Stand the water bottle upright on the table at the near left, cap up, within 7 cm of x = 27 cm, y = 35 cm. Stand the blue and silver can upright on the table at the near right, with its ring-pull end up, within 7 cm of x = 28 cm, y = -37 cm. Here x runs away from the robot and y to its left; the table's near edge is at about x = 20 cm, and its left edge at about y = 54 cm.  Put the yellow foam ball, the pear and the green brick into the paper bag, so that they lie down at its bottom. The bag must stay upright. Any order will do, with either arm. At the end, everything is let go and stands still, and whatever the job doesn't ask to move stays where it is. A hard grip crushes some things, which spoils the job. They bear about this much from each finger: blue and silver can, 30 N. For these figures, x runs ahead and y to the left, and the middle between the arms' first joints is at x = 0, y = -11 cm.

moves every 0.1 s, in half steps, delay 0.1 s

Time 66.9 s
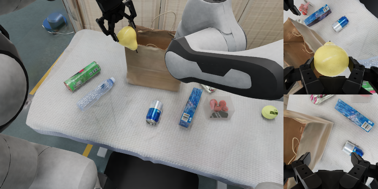C557 R531631369496596527516527405085e573535246 L482613390534594492421523443066e442534278

R510512466508466498500e531504467 L551474530507532513490
R510512466508466498500e529506468 L553476530507532513490
R510514466506466499500 L551478528507532513490
R507512463506464499500 L549478529507534513490
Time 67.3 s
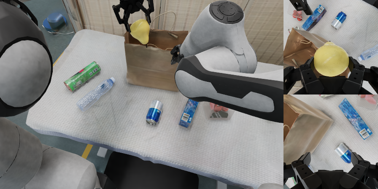C557 R533635360490595530544531416085e581536239 L496608396522597490407518469066e447536288

R508512465506464499500 L551478530507534511490
R506514466506466499500 L552482532507532511490
R506514466506466499500 L552484532507532513490
R504512466506466499500 L553486530507532513490
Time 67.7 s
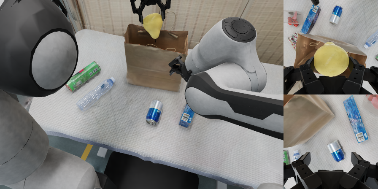C557 R534638353484594530564533430085e588538235 L507605401513599491401513493066e452539297

R503512464506466499500 L553486530507532513490
R504506483504482501500 L526492520504516507490
R504506484502484501500 L521496517504514507490
R504506483503480497500 L521496519506520507490
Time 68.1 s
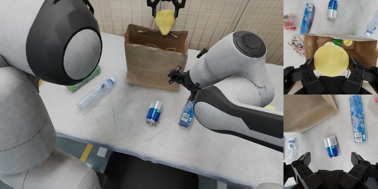C557 R534641347478593529579534449085e596542230 L519605406504600493401505516066e459544306

R502508477502480500500 L534496520506518509490
R503502489502488500500 L520498514503510505490
R504502493502490500500 L504502509
R502502491502488500500 L502504508
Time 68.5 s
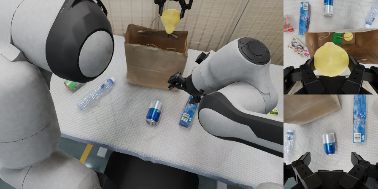C557 R534642343476593528584535459085e600544229 L525605409499600496404500527066e462547310

R501504487500490500500 L508508508
R504502491502492500500 L509508510
R502500493502492500500 L504504509
R502502493502492500500 L504502507
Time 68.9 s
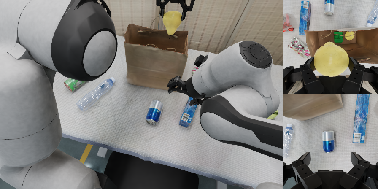C557 R534643341474593527588534467085e602545228 L527608410500600496404501527066e463548312

R504502493500492500500 L504504507502500501490
R503502495 L504502507
L500498506
L495494505
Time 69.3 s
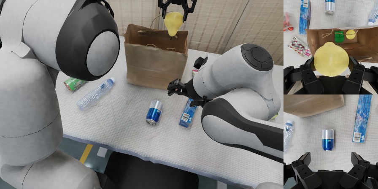C557 R534644339473593527589534471085e603546227 L528610411499600496404500528066e464549312

L493494504
L494494501
L496496501
L498496499
